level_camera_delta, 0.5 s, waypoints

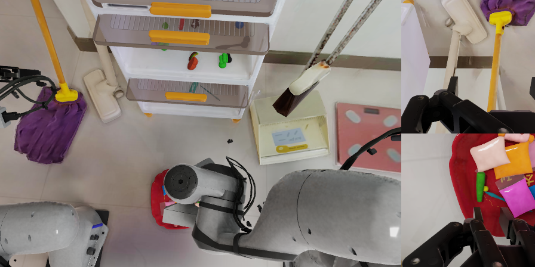R -14 873 117, 7 99 9, -98 5 19, 29. L -438 564 352, 2 86 50, -100 -2 7, 89. Camera 969, 0 94 33, 100 0 0

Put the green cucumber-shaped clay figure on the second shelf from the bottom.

R501559487493501498501 L500500500500500500501
